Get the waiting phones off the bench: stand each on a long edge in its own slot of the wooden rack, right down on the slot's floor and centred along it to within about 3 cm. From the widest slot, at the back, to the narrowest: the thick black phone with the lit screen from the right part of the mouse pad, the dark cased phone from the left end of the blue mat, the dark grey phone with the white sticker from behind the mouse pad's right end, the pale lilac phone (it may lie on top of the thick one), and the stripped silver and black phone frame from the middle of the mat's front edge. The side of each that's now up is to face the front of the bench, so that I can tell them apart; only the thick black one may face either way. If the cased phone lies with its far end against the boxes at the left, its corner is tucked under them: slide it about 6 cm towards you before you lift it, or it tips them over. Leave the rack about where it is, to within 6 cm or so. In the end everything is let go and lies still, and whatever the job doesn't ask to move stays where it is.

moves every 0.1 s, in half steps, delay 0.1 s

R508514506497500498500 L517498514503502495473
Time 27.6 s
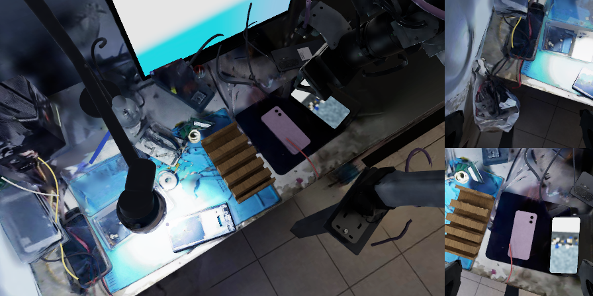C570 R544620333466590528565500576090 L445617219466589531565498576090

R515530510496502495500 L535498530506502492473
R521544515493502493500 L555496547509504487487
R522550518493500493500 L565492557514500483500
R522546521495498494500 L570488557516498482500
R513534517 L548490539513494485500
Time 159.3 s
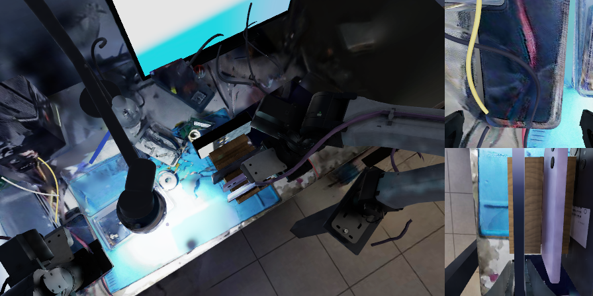C570 R531668295479597487447500585005 L425679242487598514580502559089

R500516497
R500518497
R497514498
R496512499
R496514499
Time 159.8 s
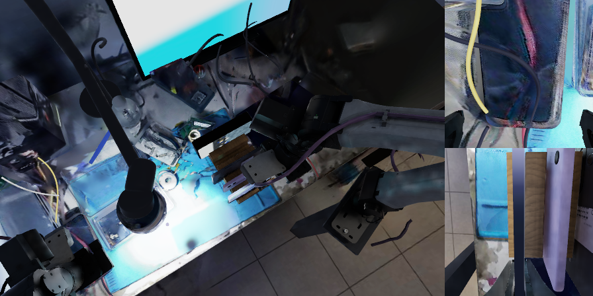C570 R531671295480597487446501584006 L425679241487598514580502559089

R497512498
R498514499
R496514499
R497512500
R496512499
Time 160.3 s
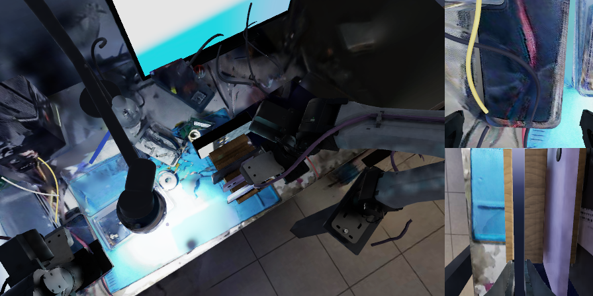C570 R531674295480597487446500584005 L425679241487598514580502559089

R496512499
R497514498
R497514498
R497512498
R496512499
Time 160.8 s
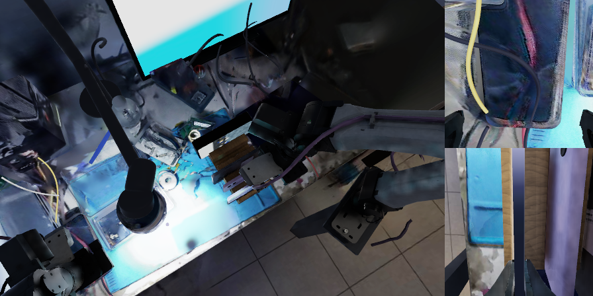C570 R531677295480597487446501584006 L425679241487598514580502559089

R497512498
R497512498
R500500500
hold
hold
hold
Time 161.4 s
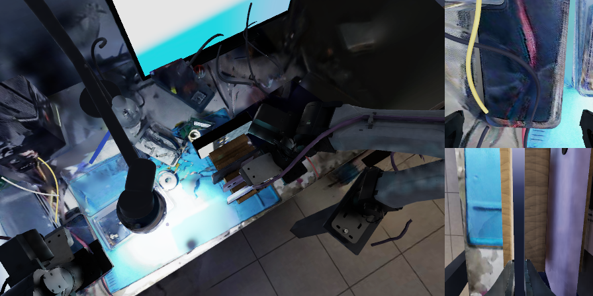C570 R531677295480597486446501584006 L425679241487598514580502559089

hold
R500500500501500498514
R500500500501500498514
R500500500501500498511
hold
hold
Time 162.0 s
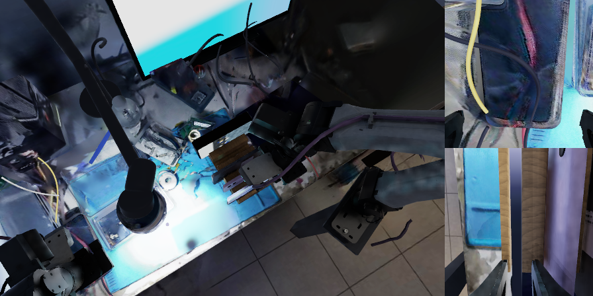C570 R530677295479597486446500584018 L425679241487598514580502559089

hold
R503480500
R503456500
R498428499502506501500
R494404498502510504500
R497396493501514506500
R504424491500512500500
R508430486498516499500 L499502502501498498500
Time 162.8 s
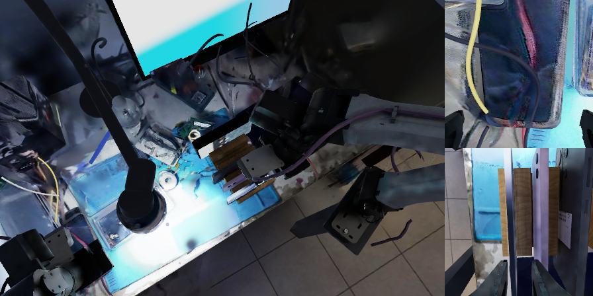C570 R528664296475596488449498586018 L425679241487598514580502559089

R507426483498522499500 L499506502
R502408484500526503500 L499508502
R501422488501522506500 L499508502
R503424490501524506500 L498512503
R505424486500528503500 L498516503
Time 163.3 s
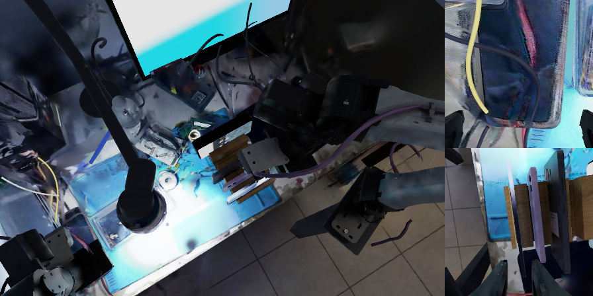C570 R527651293472595489459498591018 L425679241487598514580502559089

R500412486502530504500 L498518503502498497500
R500424490501526506500 L498520503
R505434494502524504500 L499522502
R508446496500522503500 L499524502
R503446495502520504500 L498526499
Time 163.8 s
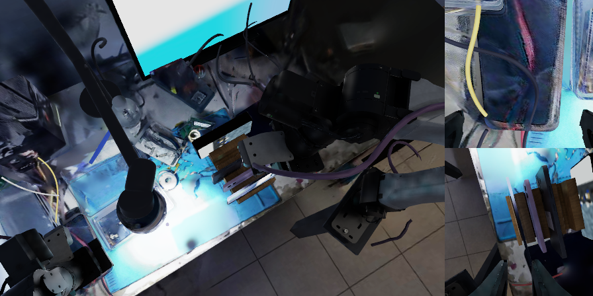C570 R526638291469595493471497596018 L425679242487598515580501559089

R502452497502518504500 L500528497
R502458497502514504500 L500528497496498495500
R501466498502512504500 L501530496496498495500
R501468498502512504500 L501530496496496495500
R498470499502510504500 L501528496496496495500
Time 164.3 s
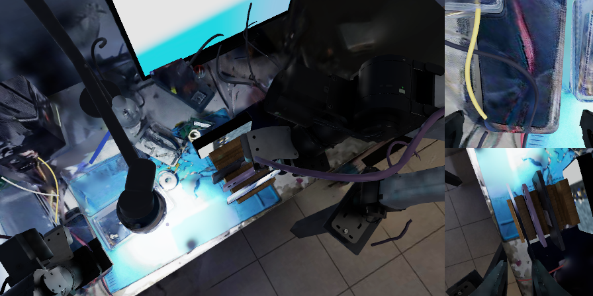C570 R526632290467594495478497598018 L425679243487598516580501559089

R498468499502510504500 L501528498497498493500
R496468499502510504500 L501528498496498495500
R497476500503508502500 L500524497
R497482500503506502500 L498512499
R499488502
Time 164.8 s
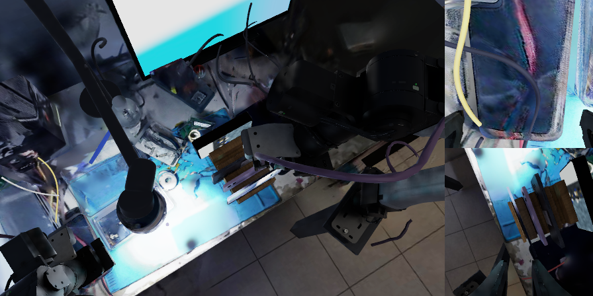C570 R526628289466594496482498598018 L425682242489598514580500560089

R498488503
R498488503
R496486502
R496488502
R497492500
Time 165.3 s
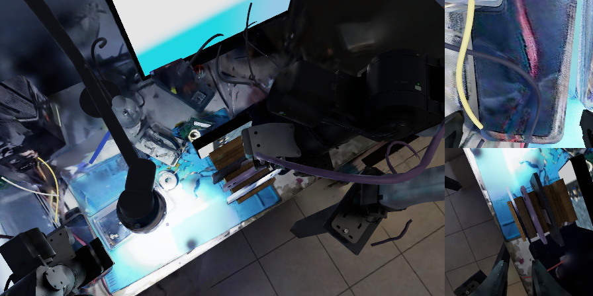C570 R526627289466594497483497599018 L424682243489598514580500560089

hold
hold
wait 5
L503504500
L503510500
L502516501
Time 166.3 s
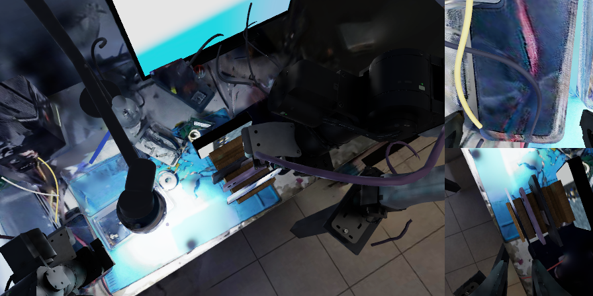C570 R526627289466594498484496599018 L425683242489598514580500560089

L500518503
L499516504
L499518504
L498518506
L498516506
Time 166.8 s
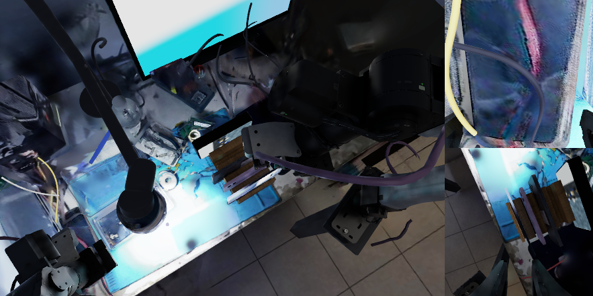C570 R526627289466594498484496599018 L425686242489598514580500560089

L499510504
L499506504
L499502504
L499502504
L499502504
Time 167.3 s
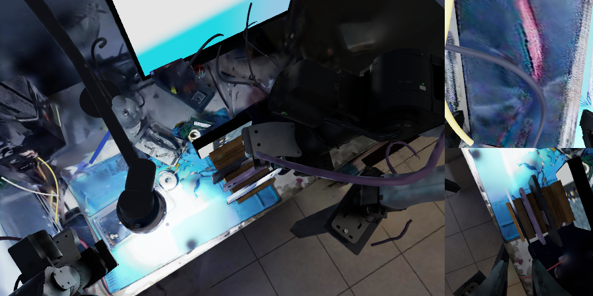C570 R526627289465594498484496599018 L425687242489598514580500561089

hold
hold
hold
hold
hold
L499498502502500501460
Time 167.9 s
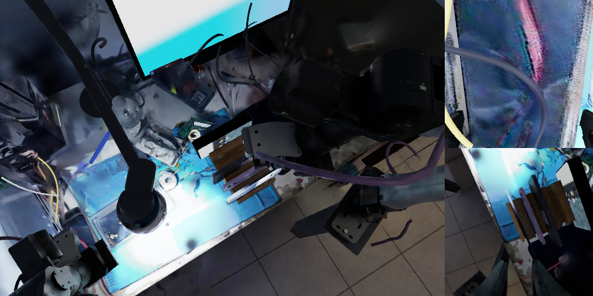C570 R526627289465594498484496599018 L425688242489598514580500561089

L499498502502500501460
L499498502502500501460
L499498502502500501460
L500498500502500501460
L502498497
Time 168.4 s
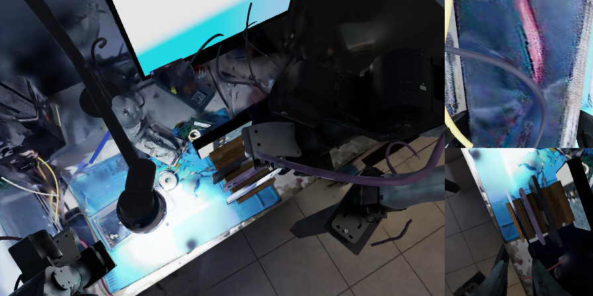C570 R526627289465594498484496599018 L425688242489598514580500561080

L506498492
L517498480
L527498465
L537500452
L542500444495500494490
L544500445491502491490
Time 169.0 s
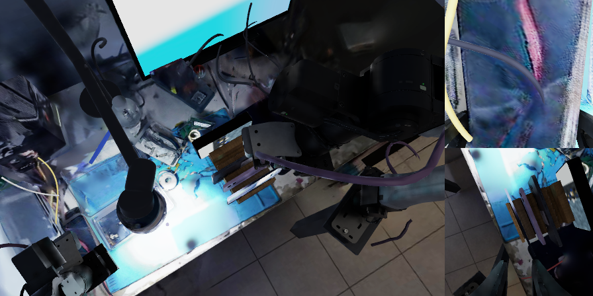C570 R526627289465594498484496599018 L426688241485597519579500561080

L542500449491502491490
L537498452490502493490
L535498454490502493490
L533498457490502493490
L532498459490502493490
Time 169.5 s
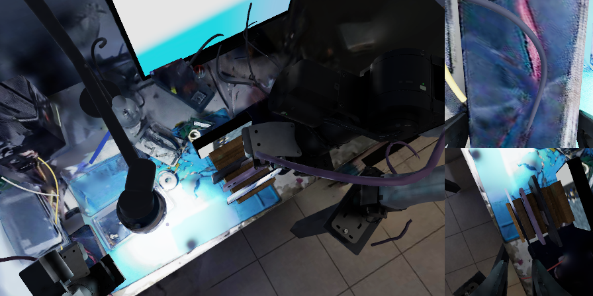C570 R526627289465594498484496599018 L430688236485597519579500561080

L532498459490502493490
L532496459490502493490
L531496461490502493490
L526496464490502493490
L522496469490502493490
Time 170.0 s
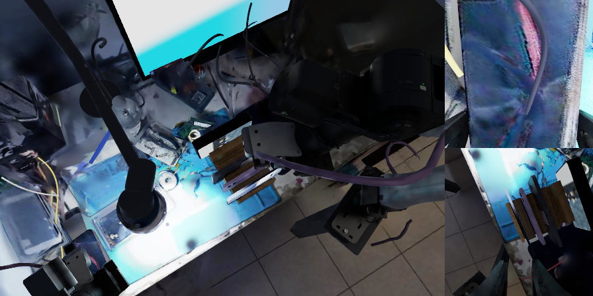C570 R526627289465594498484496599018 L432688233485597519579500561080

L520496472490502493490
L520496472490502493490
L520496472490502493490
L520496472490502493490
L519498474492502494490
L514498481494502495490
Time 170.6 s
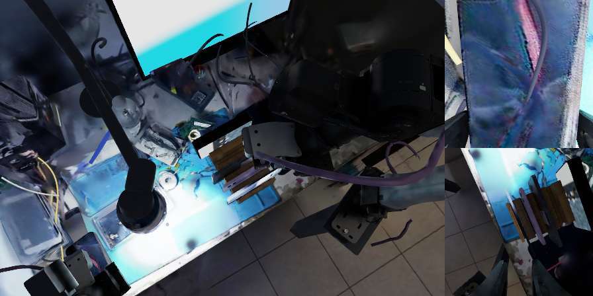C570 R526627289465594498484496599018 L434688231486597518579500561080

L508498489
L501500496
L498500499
hold
hold
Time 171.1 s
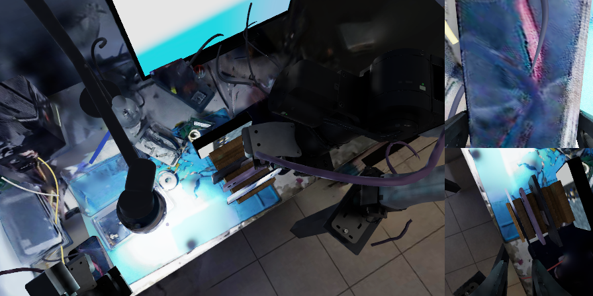C570 R526627289465594498484496599018 L435687229488598516580500561080

R500500500500500500534 L501478498
R500500500500500500534 L502458497
R500500500500500500517 L514434498499506504490
L516416509503514512490
L523424526510526524490
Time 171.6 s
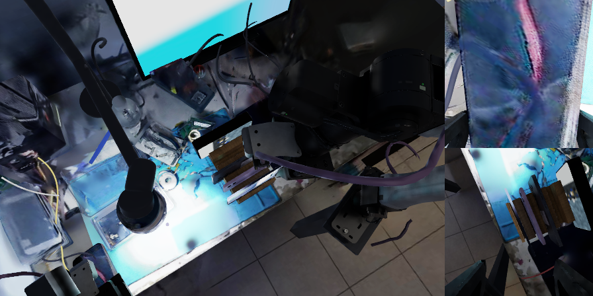C570 R526627289465594498484496599052 L439684224493599509581500559080

L529438543514536535490
L537460544515542538490
L542478538512542538490
L535480540512540541490
L530472551516540543490
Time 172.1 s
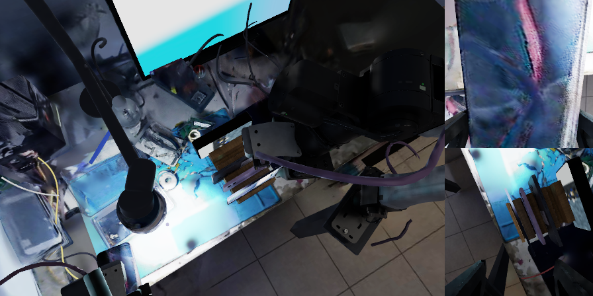C570 R526627289465594498484496599052 L452678223485598510593510536080

L528466560520540544490
L529462563523540544490
L534460566524540542490
L539454570526538543490
L542444582527536541490
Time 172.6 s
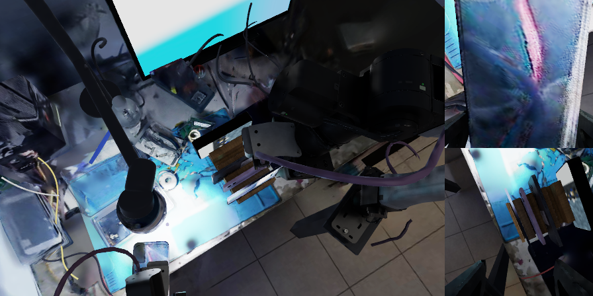C570 R526627289465594498484496599052 L465676225472595516596528504080

L545438589530534541490
L524444579529520531490
L524434586533518529490
L529424597536520528490
L532422599537518527490
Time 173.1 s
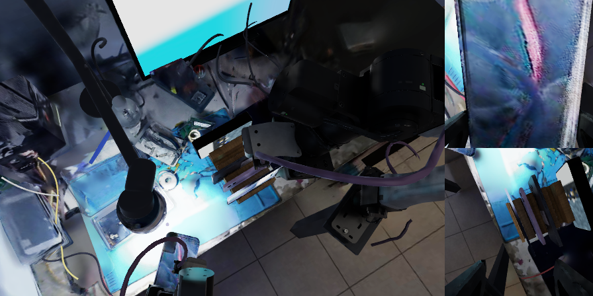C570 R526627289465594498484496599052 L475673230462589524588543481080

L543420605539520525490
L543424602537520527490
L539430597536516526490
L548426601540518526490
L553422605546520528490
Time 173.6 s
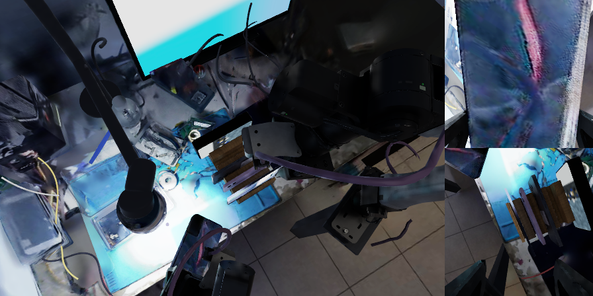C570 R526627289465594498484496599052 L484665239457582537577555468080

L543428595545514523490
L547426595550514523490
L552424599553514526490
L561424600561516529490
L569424599566520528490
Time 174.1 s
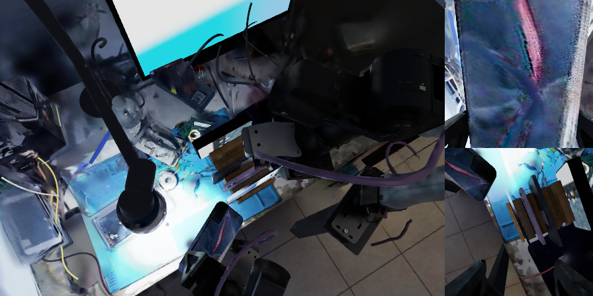C570 R526627289465594498484496599052 L493661247452571552560570461080

L565428591572516527490
L558434581573514525490
L556434577571514524490
L557426578574516521490
L555412581576518515490
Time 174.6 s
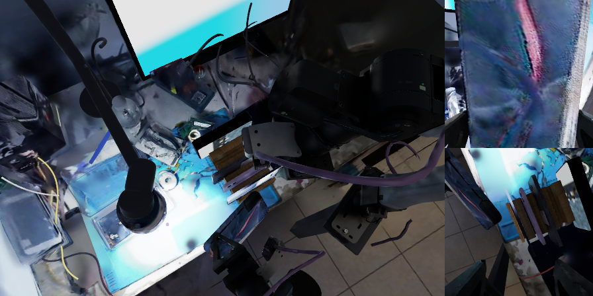C570 R526627289465594498484496599052 L504661256453548574535587465080

L552402582573522511490
L547394585571526507490
L541390586569532507490
L538386591563540505490
L527382593558546502490
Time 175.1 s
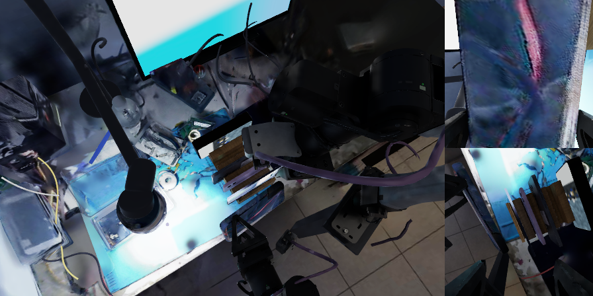C570 R526627289465594498484496599052 L510659266463528589513596475080

L520376593553550501490
L524372591550554502490
L530376585547554499490
L535374582547552499490
R497514500499500494500 L538380564545544495490
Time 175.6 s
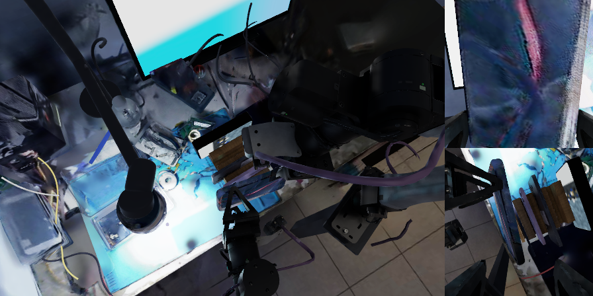C570 R526627289465594498484496599052 L508654280486521597499598478080

R493528500499500492500 L537388551545534493490
R491540499498500489500 L534396534543524489490
R488542499498500486500 L527404527541516488490
R487536501498500489500 L520404524539508486490
R487530501499502492500 L514404522540504485490
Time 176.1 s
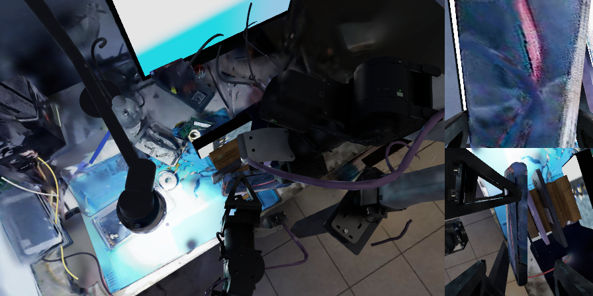C570 R525632289470595497483498598052 L511652284501520598493598480080

R492526501499502492500 L511404523540502485490
R492524501499502492500 L510404524540502485490
R492524501499502492500 L508404520540502485490
R493526500499502492500 L505412513538502485490
R496522499499502492500 L503426507532500486490
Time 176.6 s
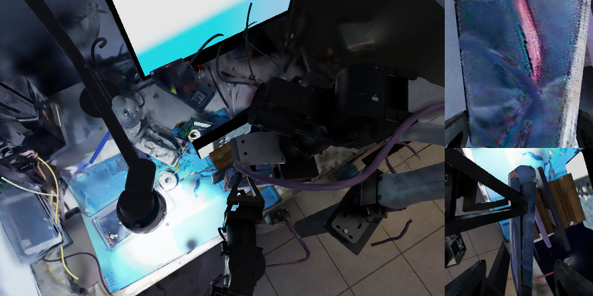C570 R524636289473596496482499598052 L512648287503515599494599485080

R497516500499502494500 L499440504525500489490
R497512500 L500450503521500491490
R499510502 L499458502517500493490
R499508502 L499468502515498496490
R500508500 L500476500510500497490
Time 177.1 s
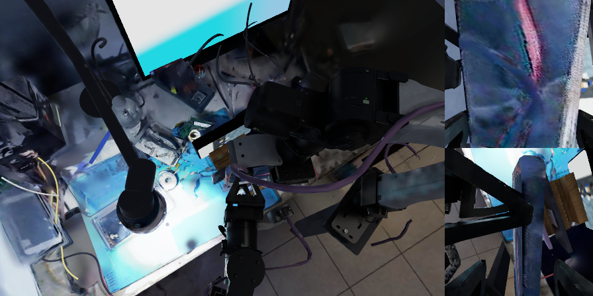C570 R523637289474597496482499598052 L513642287504506600499600494080

R500506500 L500486500506498499490
R500504500 L500496500
hold
hold
hold
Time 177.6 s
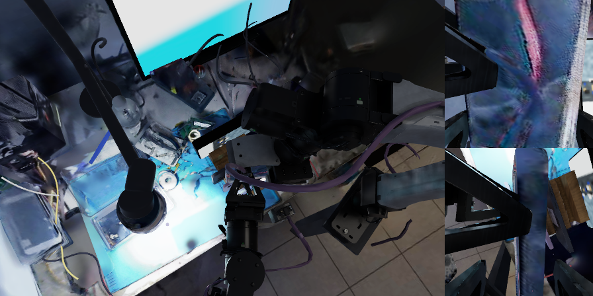C570 R523638289476597496483499599052 L513640288504502600500600498080

hold
R501500506500500500460
R501500513500500500460
R499500512500500500468
R500500500496498499485
R500500500498498499486
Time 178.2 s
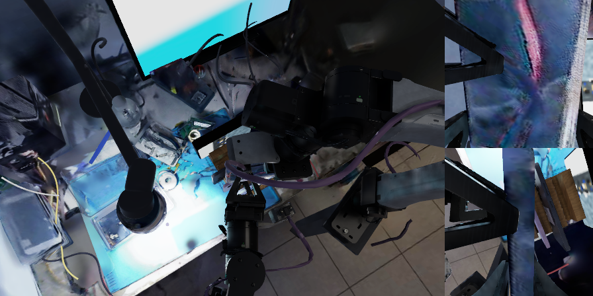C570 R523638290476597497484499599015 L513640288504502600500600498080

R500498500498498499486
hold
hold
hold
hold
hold
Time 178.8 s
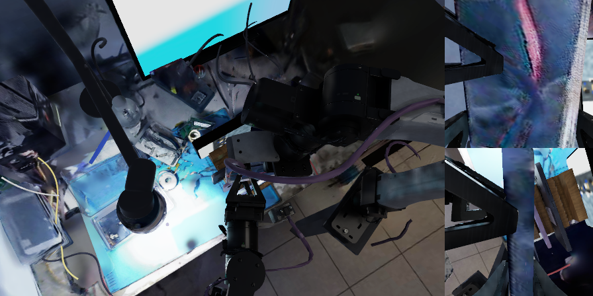C570 R523638290476597496484500599015 L513640288504502600500600498080

hold
hold
L500502500500500500514
L500502500500500500511
L500502500500500500509
R499496502500500503488 L500508497
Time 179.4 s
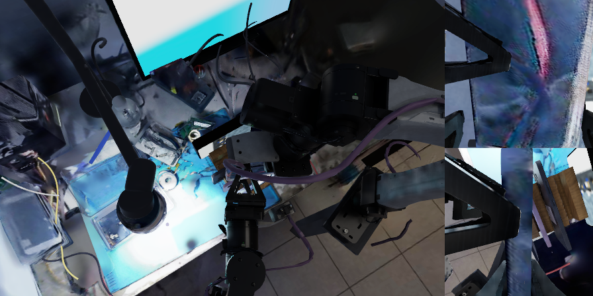C570 R523638290477597496484500599013 L512639288503501600500600499089

R499496502500500503488 L500508497
R499496502500500503488 L501508498
R490504515500494503490 L501508478
R479510529500486503490 L500508458
R465522549500476503490 L497508436
R452528564499468504490 L498502424
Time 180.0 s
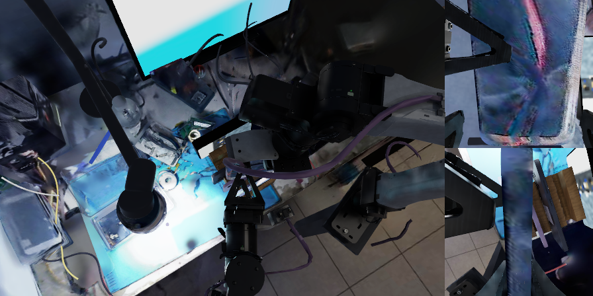C570 R523640293479598496480500598013 L512640285503501600500600499089

R446520558499464509490 L500500431
R440518556498460513490 L498506447
R440518553498456513490 L496514460
R446518548496460512490 L497520470493500503500
R452536542496464512490 L501520478492502504500
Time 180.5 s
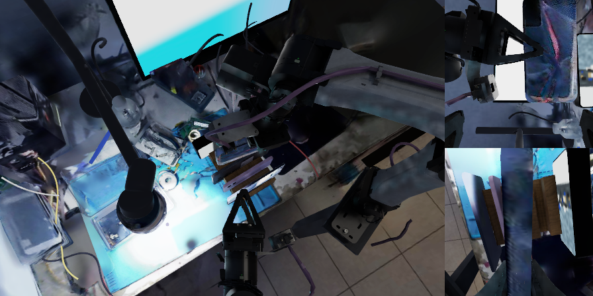C570 R516647306483598492462501593013 L511637275503499600501600501089

R461546531496470512490 L500518486493502503500
R466546523496474512490 L501520488493502503500
R475550511496482509490 L501522488492502504500
R484552501494488505490 L501522488492502504500
R489548495494494505490 L501520491493502503500
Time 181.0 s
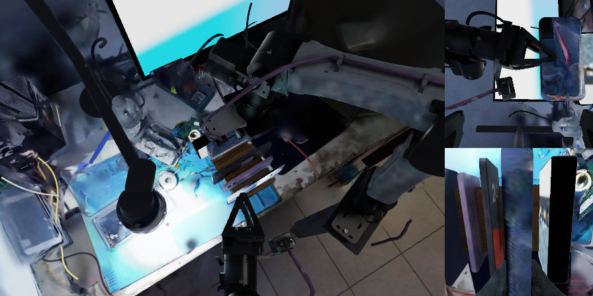C570 R511655313482598490448499586013 L511637274503499600501600501089

R490542493494498505490 L503514495493502503500
R490534493493498507490 L502512497493502503500
R489528495494500505490 L501510498
R492526494494500505490 L501506498
R494528495492500504490 L502506501
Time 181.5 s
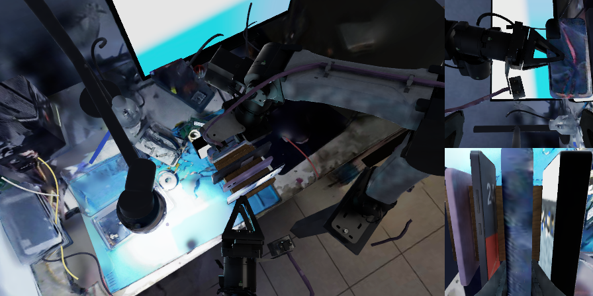C570 R510662313481598490446499584013 L511639273503501600500600499089

R496530492492500504490 L502504501
R496526492492500504490
R496520492493500503490
R496514492493500503490
R496512492493500503490
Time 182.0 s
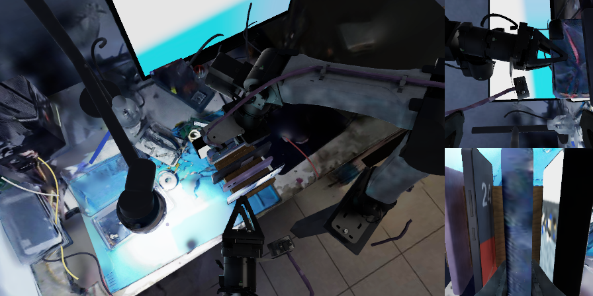C570 R510665313481598490446498584013 L511640273503503600499600497089

R497510490493500503490
R499510492492500501490
R500510490492500501490
R500510490492500501490
R500506493
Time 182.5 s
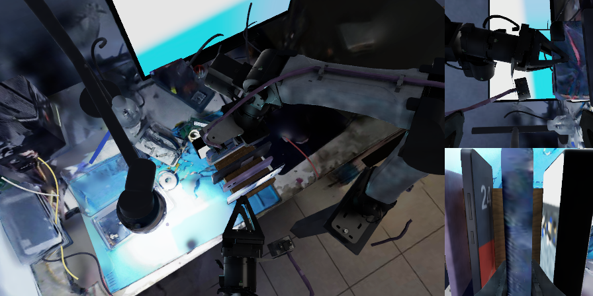C570 R510666313480597488446499584013 L511640273503503600499600497089

hold
hold
hold
hold
hold
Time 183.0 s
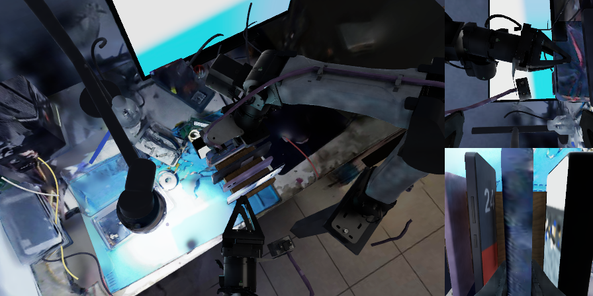C570 R510666312480597486446501584013 L511640273503503600499600497089

hold
R502506501
R500512503501502498490
R500512503
R499508502
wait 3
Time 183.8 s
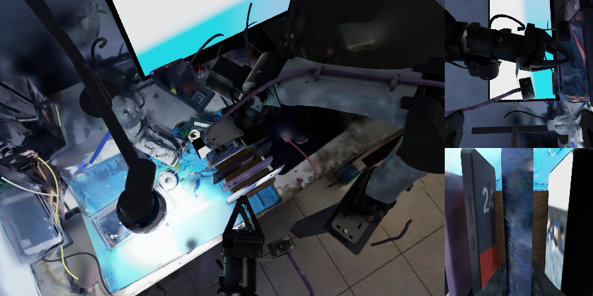C570 R510668312480597486446501584013 L511640273503503600499600497089

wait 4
R500506503
R500512503
R500516503
R500518503
R499516504
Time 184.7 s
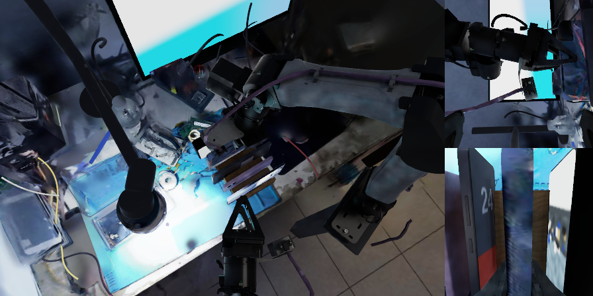C570 R510669312480597486447501585013 L511640273503503600499600497089

R499516504
R498518506
R498516506
R498516506
R498516506
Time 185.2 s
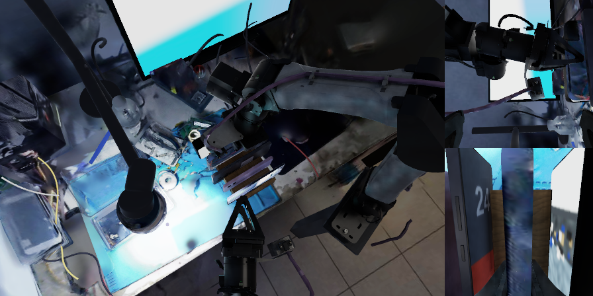C570 R510672312480597486447501585013 L511640273503503600499600497089

R498514506
R498516506
R498516506
R499516504
R499516504
